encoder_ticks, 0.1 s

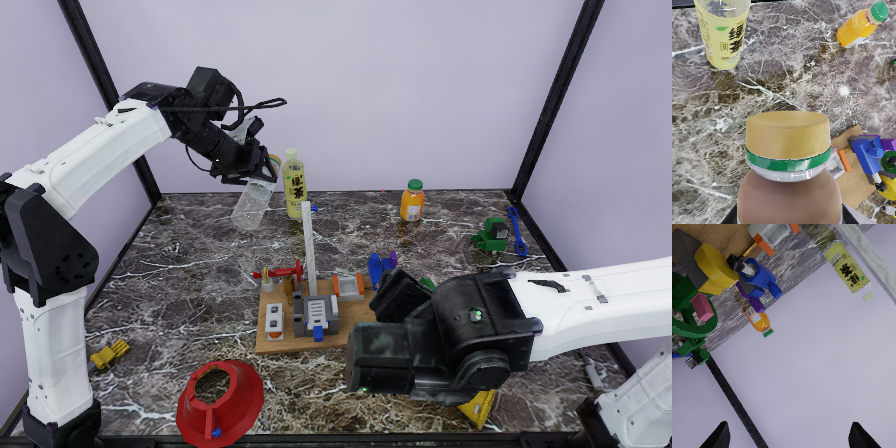R joints 92 92 78 -70 66 -59, 156 -105 244, 91 5 -41, 22 78 58, 68. L joints -25 115 125 -65 15 -15, 431 148 259, 37 -47 -80, -32 -87 36, 51. Camera -171 -6 653, 76 1 -65, 0 -100 -1
3092,3092,2936,1256,2802,1379,68,1760,3357,3469,1303,2216,1878,51

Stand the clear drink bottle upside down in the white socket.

3099,3098,2928,1272,2841,1321,69,1740,3336,3486,1308,2253,1848,40
